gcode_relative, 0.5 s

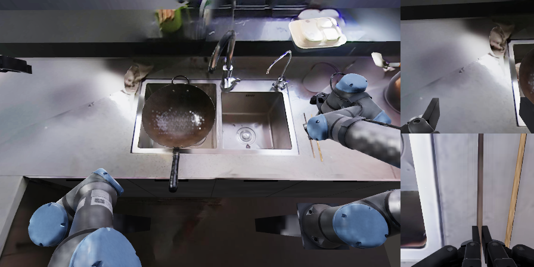R 356 -474 242, -18 0 -98, 1 -100 0, 5. L 375 503 656, 51 2 -86, -2 -100 -3, 87. Camera 1 3 1085, 40 1 -92, 0 -100 -1

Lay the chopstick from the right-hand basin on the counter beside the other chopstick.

T1 G91 G1 X0.8 Y0.8 Z-6.9 A-0.2 B0.0 C0.1 S0.3
